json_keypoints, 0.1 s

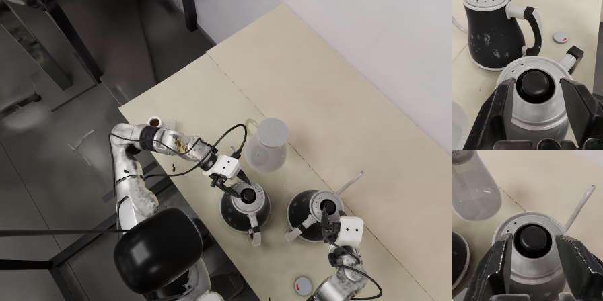R 392 -144 210, 54 69 -48, 79 -62 0, 36. L 247 39 210, 32 -81 -49, -93 -37 1, 37. Camera 102 -88 996, 21 29 -94, 81 -59 0
{"right": {"points": [327.6, -227.2, 267.3, 370.3, -126.9, 209.8, 414.6, -161.5, 209.8]}, "left": {"points": [208.8, 136.4, 268.9, 220.4, 28.7, 209.9, 273.0, 49.6, 209.4]}}

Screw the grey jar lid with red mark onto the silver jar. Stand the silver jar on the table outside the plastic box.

{"right": {"points": [325.9, -228.9, 266.8, 368.3, -128.2, 209.7, 413.4, -163.4, 209.7]}, "left": {"points": [209.4, 137.9, 269.2, 222.5, 30.3, 210.7, 274.4, 51.3, 210.5]}}
